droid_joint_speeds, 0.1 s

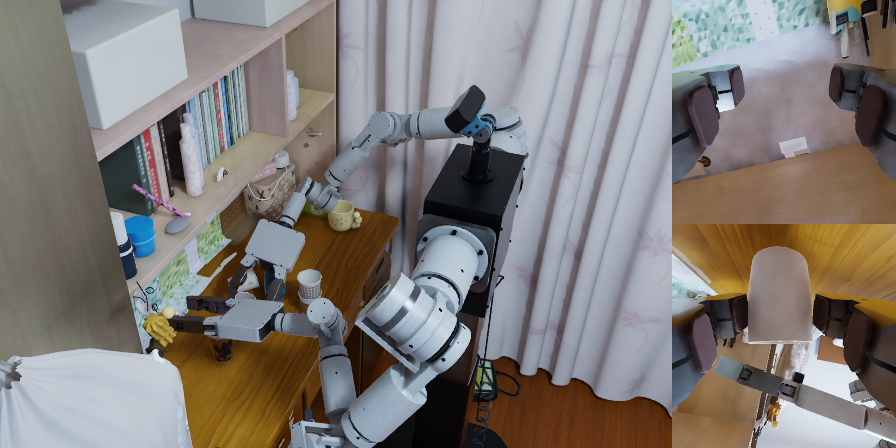R joints -19 82 121 40 43 55 31, 610 63 89, 2 88 -47, -98 -6 -16, 72. L joints 56 72 139 107 30 -69 -47, 697 252 201, 98 8 -15, -4 96 27, 101. Torso joints 290. Base. Camera -198 1271 1369, 32 -76 -56, -92 -39 0

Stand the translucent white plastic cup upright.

[-0.30, 0.09, -0.03, -0.44, 0.04, 0.24, 0.50, 0.29, 0.00, 0.00, 0.00, 0.00, 0.00, 0.00, 0.00, 0.01, 0.000, 0.000, 0.000, 0.00]
